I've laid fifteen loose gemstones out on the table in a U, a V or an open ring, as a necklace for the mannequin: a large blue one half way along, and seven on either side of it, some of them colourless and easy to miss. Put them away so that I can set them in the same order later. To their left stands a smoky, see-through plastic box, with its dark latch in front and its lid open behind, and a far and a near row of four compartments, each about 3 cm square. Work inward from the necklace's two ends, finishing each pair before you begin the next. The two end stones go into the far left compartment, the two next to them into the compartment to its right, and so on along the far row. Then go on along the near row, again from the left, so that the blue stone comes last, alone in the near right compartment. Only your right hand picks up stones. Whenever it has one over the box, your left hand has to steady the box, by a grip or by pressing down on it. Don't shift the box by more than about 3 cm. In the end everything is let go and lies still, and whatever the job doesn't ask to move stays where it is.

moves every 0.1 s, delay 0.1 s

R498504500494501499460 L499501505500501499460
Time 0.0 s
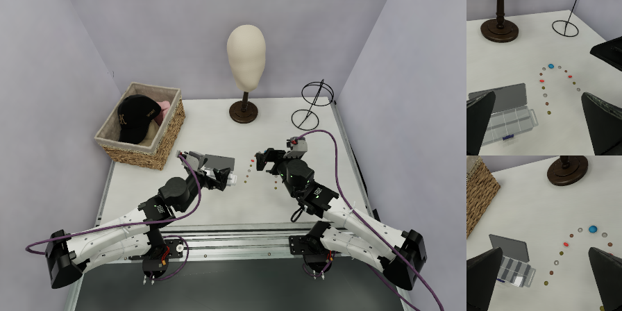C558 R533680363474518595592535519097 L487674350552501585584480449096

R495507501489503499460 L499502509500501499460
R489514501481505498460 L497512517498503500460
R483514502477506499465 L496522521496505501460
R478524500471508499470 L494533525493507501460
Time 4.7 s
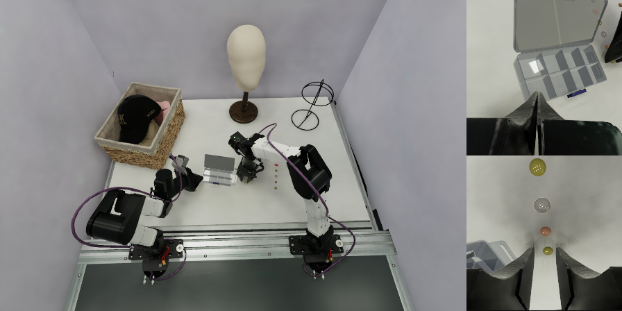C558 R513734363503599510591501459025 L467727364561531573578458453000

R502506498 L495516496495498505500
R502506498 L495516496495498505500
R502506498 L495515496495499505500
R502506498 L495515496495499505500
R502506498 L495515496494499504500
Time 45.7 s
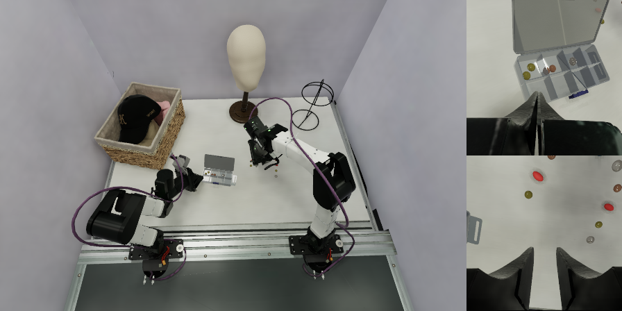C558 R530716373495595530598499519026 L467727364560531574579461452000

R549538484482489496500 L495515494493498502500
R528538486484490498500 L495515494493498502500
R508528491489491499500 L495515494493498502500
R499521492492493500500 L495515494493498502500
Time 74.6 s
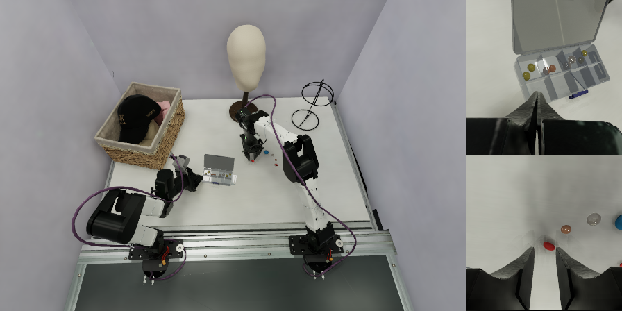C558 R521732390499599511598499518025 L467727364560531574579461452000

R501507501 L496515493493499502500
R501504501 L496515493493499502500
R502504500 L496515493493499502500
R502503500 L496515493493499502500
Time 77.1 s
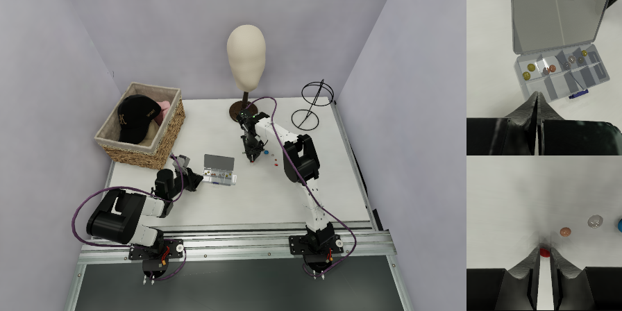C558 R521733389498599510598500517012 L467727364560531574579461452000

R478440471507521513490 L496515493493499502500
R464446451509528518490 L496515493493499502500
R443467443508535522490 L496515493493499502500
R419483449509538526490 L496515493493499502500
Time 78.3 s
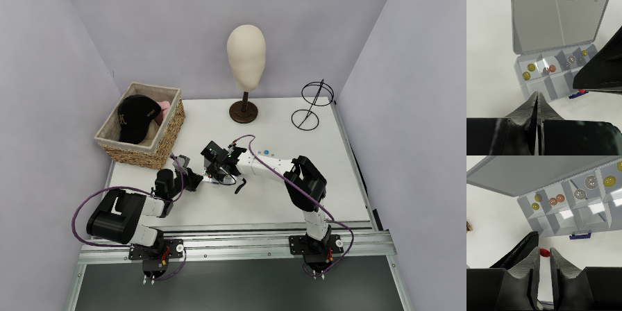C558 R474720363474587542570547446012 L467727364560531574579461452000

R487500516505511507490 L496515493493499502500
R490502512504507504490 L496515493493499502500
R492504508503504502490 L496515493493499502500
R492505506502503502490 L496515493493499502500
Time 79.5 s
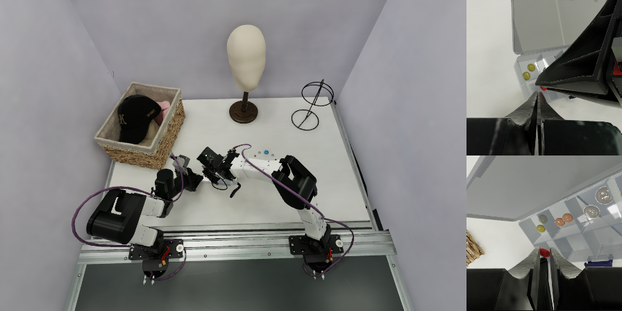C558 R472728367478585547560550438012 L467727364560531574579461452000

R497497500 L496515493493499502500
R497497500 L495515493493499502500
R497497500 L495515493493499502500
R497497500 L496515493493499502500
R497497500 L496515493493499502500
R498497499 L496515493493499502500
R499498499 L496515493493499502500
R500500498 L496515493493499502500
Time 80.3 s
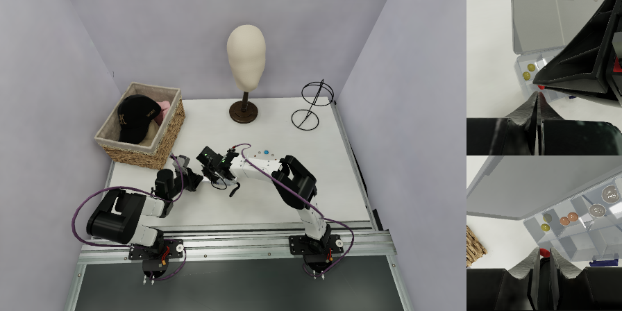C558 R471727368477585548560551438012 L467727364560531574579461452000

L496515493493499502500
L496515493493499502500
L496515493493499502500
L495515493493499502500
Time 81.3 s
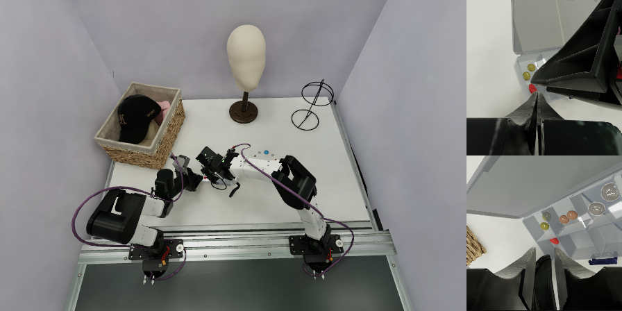C558 R471727368477585548560551438020 L467727364560531574579461452000

R518468499498498498500 L496515493493499502500
R534456500496496497500 L496515493493499502500
R563461500494494494508 L496515493493499502500
R585465501492493493508 L496515493493499502500
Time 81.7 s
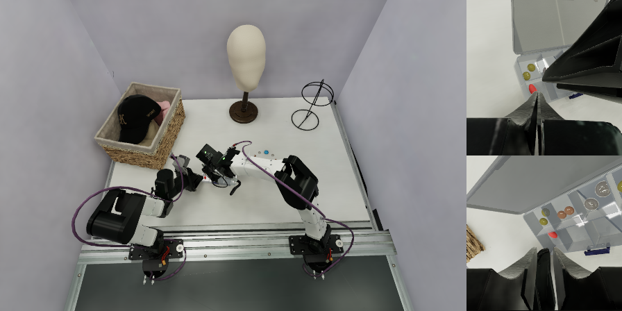C558 R474722367479587545563547438019 L467727364560531574579461452000

R600480502489491490507 L496515493493499502500
R605497498486488487500 L496515493493499502500
R601506500483485485500 L495515493493499502500
R599510501482483485500 L495515493493499502500
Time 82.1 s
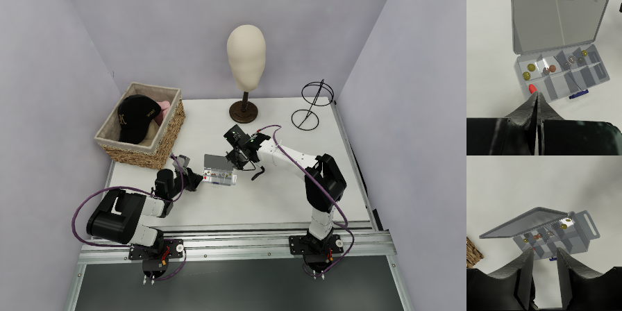C558 R502713374486591539568538437026 L467727364560531574579461452000

R596508506482482486500 L496515493493499502500
R593504511483482487500 L496515493493499502500
R584512516484482489500 L496515493493499502500
R577527518485482489500 L496515493493499502500
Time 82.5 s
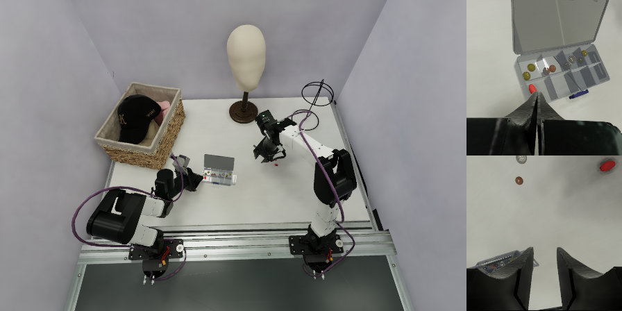C558 R532715381497597525577518439026 L467727364560531574579461452000

R554543507485484491500 L496515493493499502500
R533548498486485493500 L495515493493499502500
R512531495491489496500 L495515493493499502500
R502515496496492499500 L496515493493499502500
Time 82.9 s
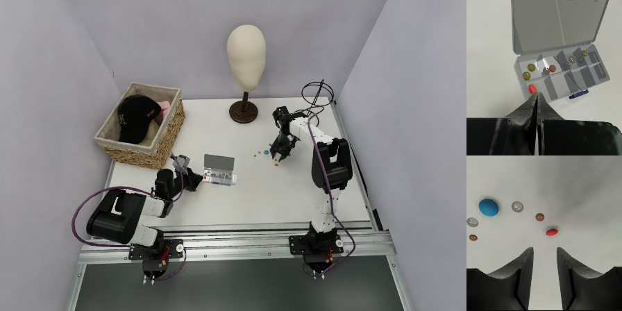C558 R550727385505599510584501446026 L467727364560531574579461452000

R500503498499495500500 L496515493493499502500
R500499499501497501500 L496515493493499502500
L496515493493499502500
L496515493493499502500
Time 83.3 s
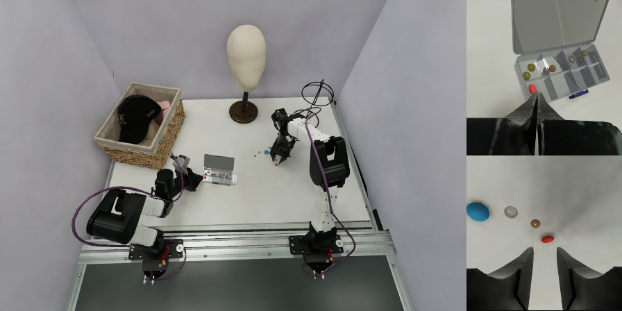C558 R550729385506599508586499450026 L467727364560531574579461452000

R499505498 L496515493493499502500
R499511498 L496515493493499502500
R500515497 L496515493493499502500
R500516496 L495515493493499502500
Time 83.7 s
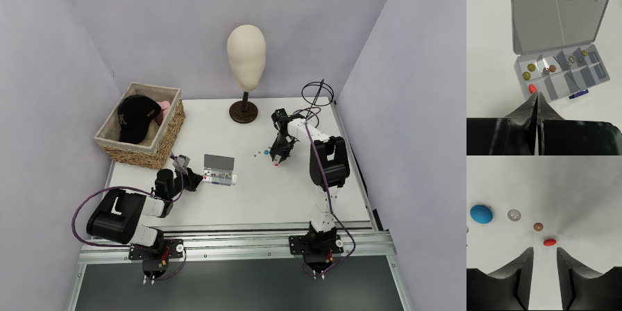C558 R550730386505599510587500451026 L467727364560531574579461452000

R500514496 L495515493493499502500
R500513496 L496515493493499502500
R500511495 L496515493493499502500
R500510494497500500500 L496515493493499502500
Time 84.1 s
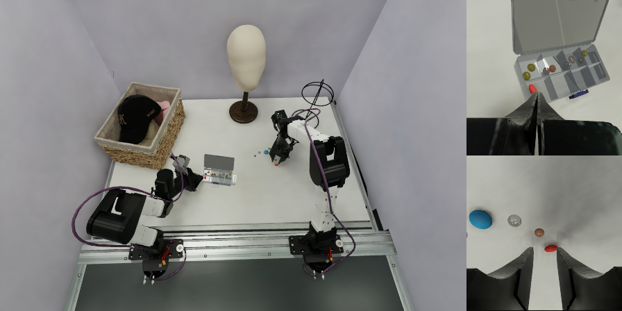C558 R550732386505599512587501451026 L467727364560531574579461452000

R501509493497500500500 L496515493493499502500
R501509493497500500500 L496515493493499502500
R501509493496500500500 L496515493493499502500
R500508494497500500500 L496515493493499502500
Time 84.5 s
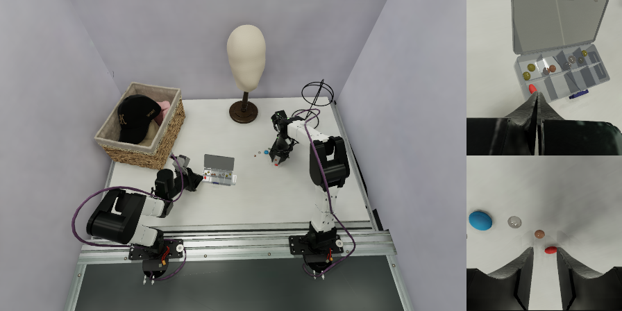C558 R550732386505599511587501451026 L467727364560531574579461452000

R500506496 L495515493493499502500
R500503497 L495515493493499502500
L496515493493499502500
L496515493493499502500
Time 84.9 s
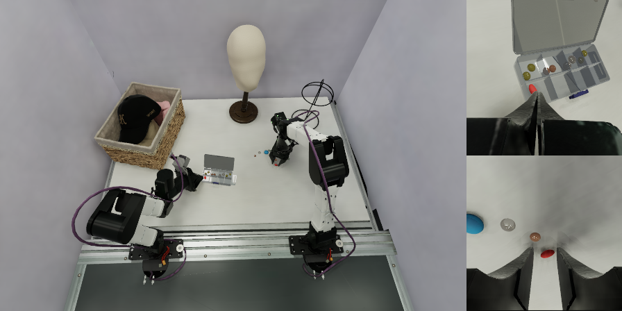C558 R550734385505599509587500451026 L467727364560531574579461452000

L496515493493499502500
L496515493493499502500
L495515493493499502500
R499500498 L496515493493499502500
R499499497 L496515493493499502500
R499500497 L496515493493499502500
R499502497 L495515493493499502500
R499503497499501500474 L496515493493499502500
R499504498499501500474 L496515493493499502500
R500504496499501499482 L496515493493499502500
R502504495498501499487 L496515493493499502500
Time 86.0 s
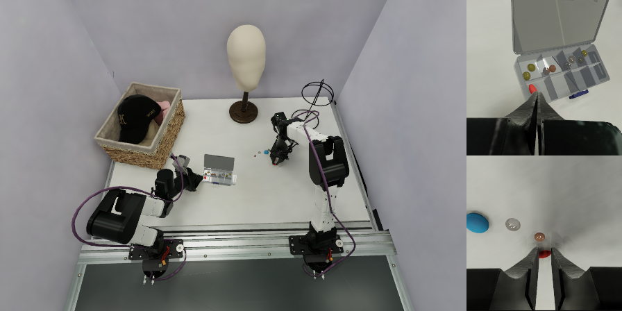C558 R549734386504599511587502451014 L467727364560531574579461452000

R502490495498501499487 L496515493493499502500
R502475494498501499487 L496515493493499502500
R490459492500502501490 L495515493493499502500
R477443492503504504490 L495515493493499502500
R449438492510506508490 L496515493493499502500
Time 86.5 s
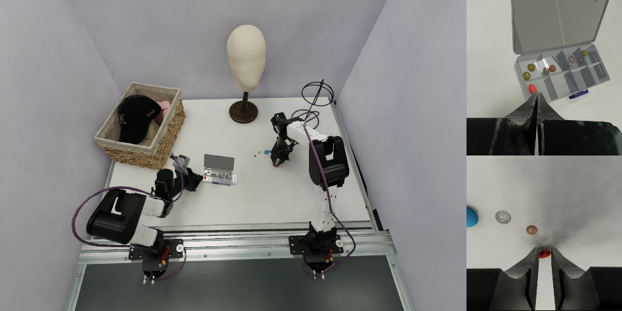C558 R549732383505600506587499451014 L467727364560531574579461452000

R428439489514508511490 L496515493493499502500
R413451485515511514490 L496515493493499502500
R408464483515513517490 L496515493493499502500
R409476486515517518490 L496515493493499502500
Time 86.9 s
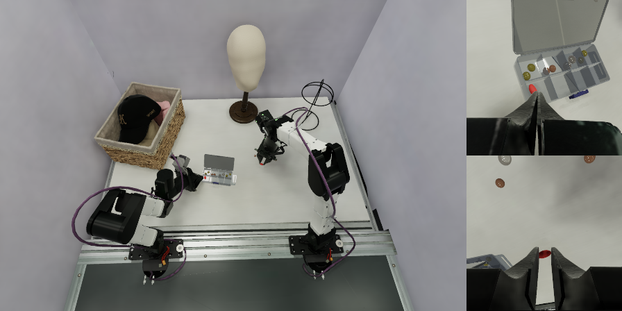C558 R529720377497599516586510451014 L467727364560531574579461452000

R410482488516519520490 L496515493493499502500
R409483491517519521490 L495515493493499502500
R408482495519520521490 L495515493493499502500
R408483499519519521490 L496515493493499502500
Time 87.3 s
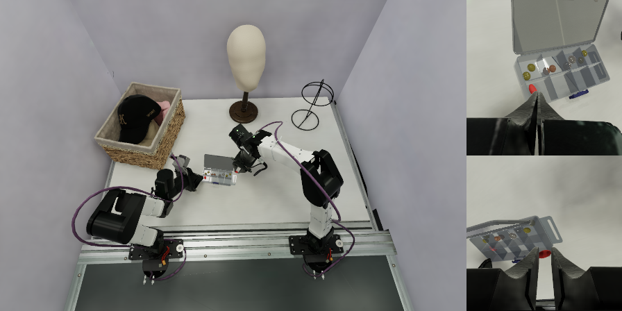C558 R502720367486595526580527446014 L467727364560531574579461452000

R409487501518519520490 L496515493493499502500
R426499505515518517490 L496515493493499502500
R441505511513517515490 L496515493493499502500
R463494518512514513490 L496515493493499502500
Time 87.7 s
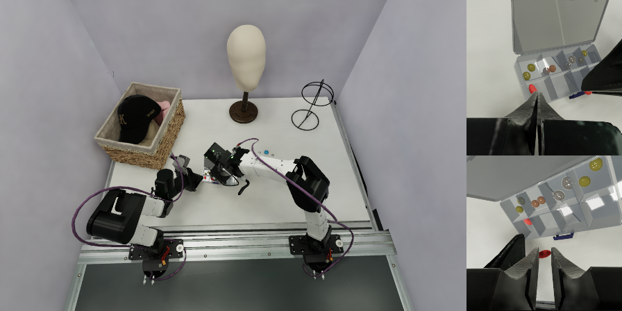C558 R478723360477589538570543443014 L467727364560531574579461452000

R478484522510512511490 L496515493493499502500
R489481521508509508490 L495515493493499502500
R493484517506507506490 L496515493493499502500
R494486514505505505490 L496515493493499502500
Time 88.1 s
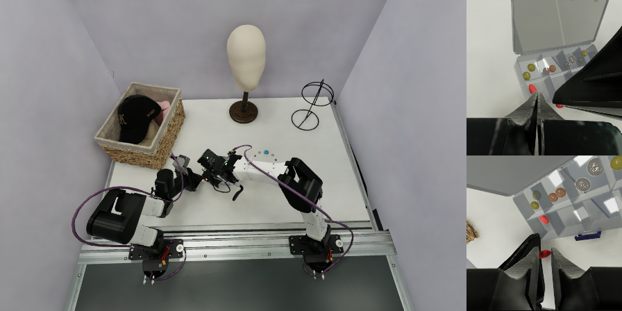C558 R472724361474586545563550441014 L467727364560531574579461452000

R495486513505504504490 L496515493493499502500
R497496510503504502490 L495515493493499502500
R498505508501503499490 L496515493493499502500
R499511505 L496515493493499502500
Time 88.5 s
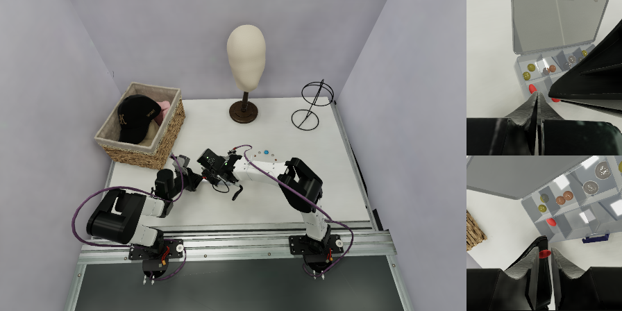C558 R471723363474584548560553440014 L467727364560531574579461452000

R500517503499501497490 L496515493493499502500
R500512502 L495515493493499502500
R500506502 L496515493493499502500
R499502502 L496515493492499502500
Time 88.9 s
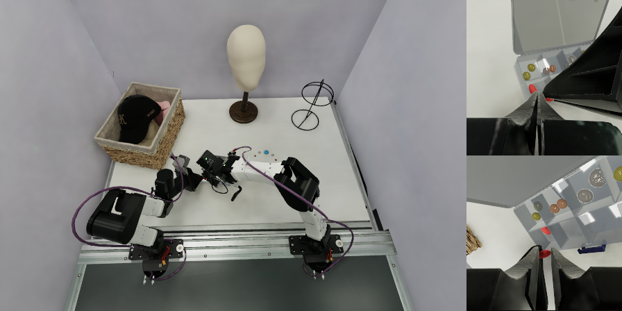C558 R471726364476585547561551439014 L467727364560531574579461452000

R499502502 L496515493493499502500
R499502502 L496515493493499502500
R499502502 L496515493493499502500
R499501501 L496515493492499502500
R498500501 L496515493492499502500
R498500501 L496515493493499502500
L496515492492499502500
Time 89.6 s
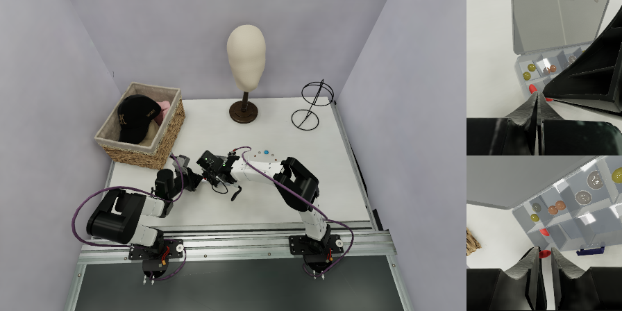C558 R471727364477585547561551439014 L467727365560531574579462452000

L496515492492499502500
L497515492492500502500
L497515492492500502500
R499503500500499500514 L497515492492500502500
R499505500500499500507 L497515492492500502500
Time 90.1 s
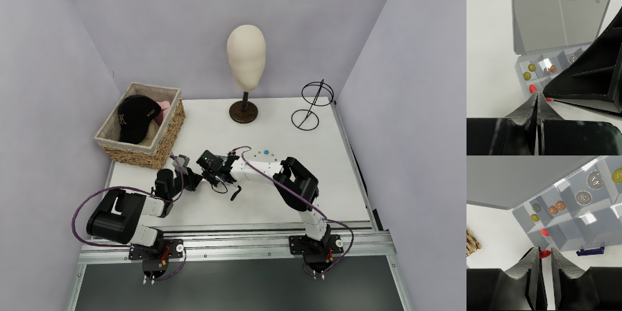C558 R471727364477585547561551439014 L467727365559531574579462453000

R499492500500500500506 L497515491492500502500
R500480498 L499516489492501501500
R514468497498496497500 L499516489492501501500
R528458496497493495500 L499515489492501501500
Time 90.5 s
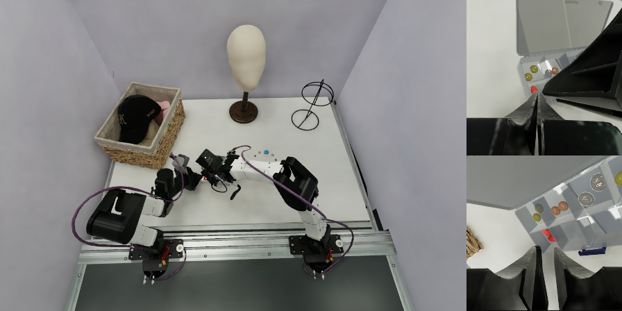C558 R471725365477585548561551439021 L466727366558531575580462454000

R556463493495488491500 L498516489492501501500
R578465491494483488500 L498516489492501501500
R590474493493478486500 L498516489492501501500
R596489492491475482500 L499515489492501501500
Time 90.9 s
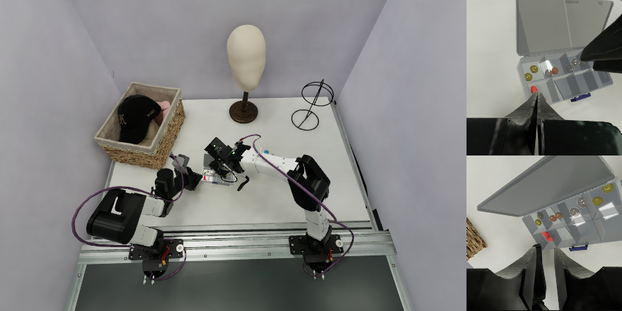C558 R484716369479587545566546441021 L466727366558531575580462454000

R589501504489472479500 L499515489492501501500
R582508514487469477500 L499516489492501501500
R568507530486468478500 L498516489492501501500
R553504545487467480500 L498516489492501501500
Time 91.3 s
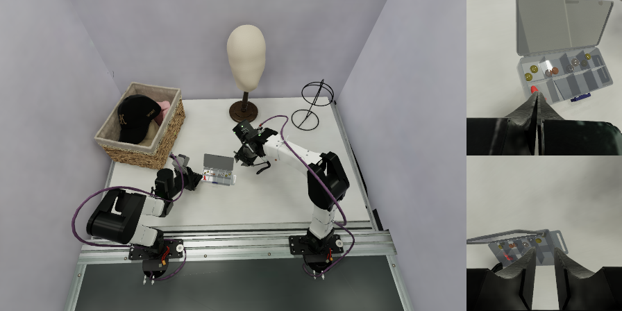C558 R510714378488593536582530451021 L466727366558531575580462454000

R541518545487468481500 L498515489492501501500
R537532536486469482500 L499516489492501501500
R527541513486473484500 L499516488492501501500
R518540497487477486500 L499515489492501501500
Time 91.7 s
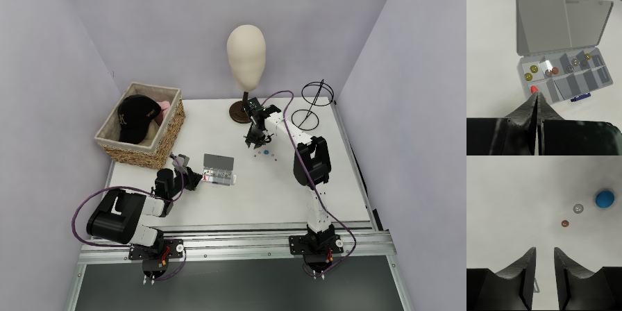C558 R523721399497596528594512469021 L466727366558531575580462454000

R508523486490483491500 L498515489492501501500
R502505486494488495500 L498516489492501501500
R500493490498492498500 L498515489492501501500
R499490491499494499500 L499515489492501501500
